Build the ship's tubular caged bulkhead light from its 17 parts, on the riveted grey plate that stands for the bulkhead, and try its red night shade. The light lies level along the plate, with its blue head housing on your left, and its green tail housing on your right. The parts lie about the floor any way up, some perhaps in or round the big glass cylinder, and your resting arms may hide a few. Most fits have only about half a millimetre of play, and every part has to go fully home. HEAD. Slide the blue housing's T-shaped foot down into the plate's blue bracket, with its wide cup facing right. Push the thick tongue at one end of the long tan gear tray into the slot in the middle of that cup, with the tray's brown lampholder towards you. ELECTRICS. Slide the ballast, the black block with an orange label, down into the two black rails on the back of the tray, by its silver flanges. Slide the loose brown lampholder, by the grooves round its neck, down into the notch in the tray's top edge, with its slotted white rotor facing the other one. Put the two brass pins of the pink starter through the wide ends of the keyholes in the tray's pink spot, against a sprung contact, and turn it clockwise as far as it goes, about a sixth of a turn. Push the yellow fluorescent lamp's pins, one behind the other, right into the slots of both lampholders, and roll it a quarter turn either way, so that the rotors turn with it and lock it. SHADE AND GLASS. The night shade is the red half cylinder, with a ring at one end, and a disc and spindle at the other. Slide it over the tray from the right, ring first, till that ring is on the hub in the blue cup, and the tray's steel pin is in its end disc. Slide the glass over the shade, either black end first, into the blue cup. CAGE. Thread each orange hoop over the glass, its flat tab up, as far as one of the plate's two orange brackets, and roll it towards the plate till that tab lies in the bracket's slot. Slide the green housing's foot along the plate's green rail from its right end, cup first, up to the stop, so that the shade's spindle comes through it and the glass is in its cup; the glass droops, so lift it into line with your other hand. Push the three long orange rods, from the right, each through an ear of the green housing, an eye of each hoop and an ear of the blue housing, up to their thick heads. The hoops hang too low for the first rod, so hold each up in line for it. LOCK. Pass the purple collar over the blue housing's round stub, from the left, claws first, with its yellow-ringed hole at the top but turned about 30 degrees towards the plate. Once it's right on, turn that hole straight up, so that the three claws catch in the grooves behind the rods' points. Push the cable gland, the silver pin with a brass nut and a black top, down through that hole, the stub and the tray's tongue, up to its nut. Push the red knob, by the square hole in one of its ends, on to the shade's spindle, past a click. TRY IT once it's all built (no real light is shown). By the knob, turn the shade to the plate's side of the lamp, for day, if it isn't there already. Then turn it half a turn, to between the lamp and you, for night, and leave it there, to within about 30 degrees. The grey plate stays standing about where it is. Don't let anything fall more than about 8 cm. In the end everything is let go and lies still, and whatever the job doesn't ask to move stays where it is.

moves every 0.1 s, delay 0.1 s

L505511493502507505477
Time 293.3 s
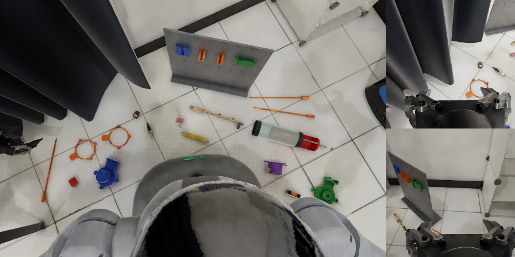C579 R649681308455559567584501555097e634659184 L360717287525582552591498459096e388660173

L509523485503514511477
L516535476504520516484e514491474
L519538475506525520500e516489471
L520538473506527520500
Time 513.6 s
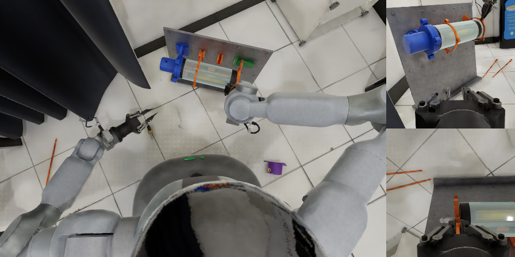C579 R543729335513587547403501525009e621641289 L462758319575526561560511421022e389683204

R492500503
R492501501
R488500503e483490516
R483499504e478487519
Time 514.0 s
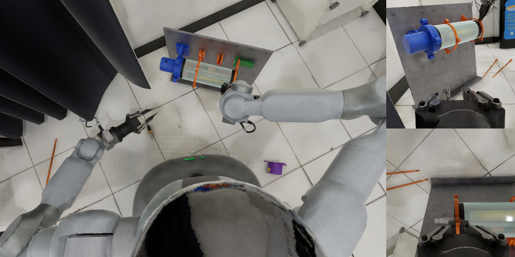C579 R539729336513587547403501525009e617638293 L462758319575526561560511421022e389683204

R479499506
R477500506
R475499507e471491520
R474499507e469488520
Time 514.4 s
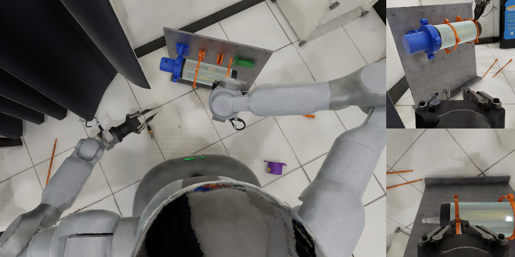C579 R530729338513587547403501525009e607634300 L462758319575526561560511421022e389683204

R479499507
R484500504
R490500503e483489509
R493500502e485486507
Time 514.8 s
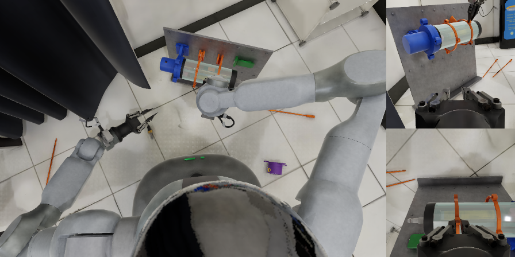C579 R523729339513587547403501525009e600632305 L462758319575526561560511421022e389683204

R498498502498500499492
R500499500494500500492
R500495505492500502492
R501494507490501504492e507484496
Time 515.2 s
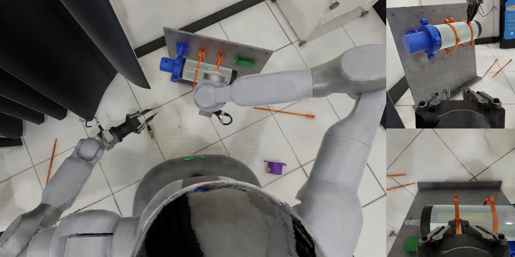C579 R522729339513590541403503524009e597627306 L462758319575526561560511421022e389683204

R502494507491502504492e505482497
R505496507494501502492
R504499504497500500492
R502498503
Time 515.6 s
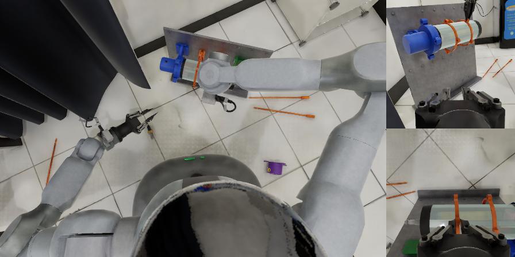C579 R523727341510595531403502524009e599623305 L462758319575526561560511421022e389683204

hold
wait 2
R498498500499501501492
R498498501498502501492
R499498503496501501492
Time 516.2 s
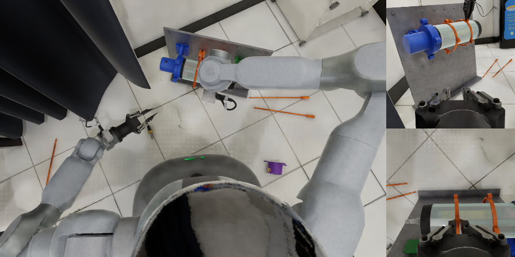C579 R523726341510595529403502525009e599623304 L462758319575526561560511421022e389683204

R500499502495500502492e498490500
R501498503495501502492e498488500
R503499504495501501492
R502500503494500501492
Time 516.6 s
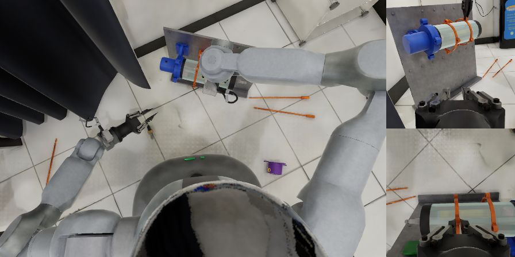C579 R523725342508597522403502525009e599620304 L462758319575526561560511421022e389683204

R501499504494500502492
R501498505494501502492
R502499504493501502492e497494501
R502500506489501503492e495495502
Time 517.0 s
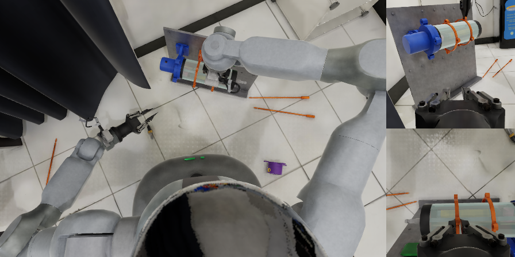C579 R523725343506599513403503525009e599620304 L462758319575526561560511421022e389683204

R503500509487501503492
R503501511486502504492
R503502510485501504492
R502502508492501502492
